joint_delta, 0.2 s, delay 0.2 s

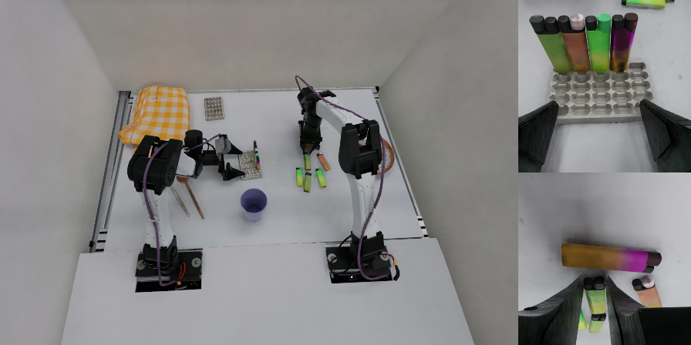R joints 14 136 114 -66 1 19, 418 -186 14, 2 0 -100, -7 -100 0, 22. L joints -12 122 48 45 70 28, 362 74 27, 10 -98 -17, -99 -10 0, 90. Camera -153 38 917, 47 -3 -88, -4 -100 2

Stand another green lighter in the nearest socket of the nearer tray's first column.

R501492596396500501487 L498504501471489517499
